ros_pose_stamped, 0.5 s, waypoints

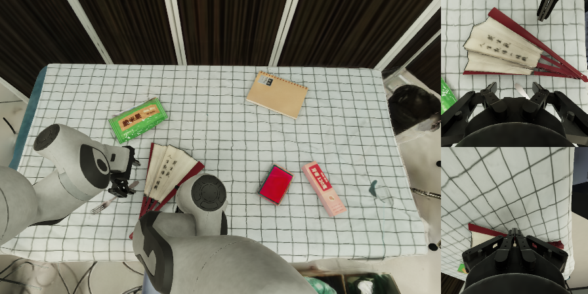R 409 89 53, 12 28 -95, -91 41 1, 1. L 475 259 37, -1 -28 -96, -100 0 1, 85. Camera 278 -23 834, 37 1 -93, 4 -100 1
right_pose: {position: {x: 0.4089, y: 0.0893, z: 0.0527}, orientation: {x: -0.537, y: 0.830, z: 0.086, w: 0.126}}
right_gripper: {position: 0.0012}
left_pose: {position: {x: 0.4754, y: 0.2587, z: 0.0366}, orientation: {x: 0.700, y: -0.700, z: 0.095, w: 0.105}}
left_gripper: {position: 0.0849}

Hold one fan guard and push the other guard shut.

right_pose: {position: {x: 0.4156, y: 0.0928, z: 0.0319}, orientation: {x: -0.528, y: 0.836, z: 0.080, w: 0.123}}
right_gripper: {position: 0.0000}
left_pose: {position: {x: 0.4811, y: 0.2521, z: 0.0140}, orientation: {x: 0.697, y: -0.701, z: 0.102, w: 0.107}}
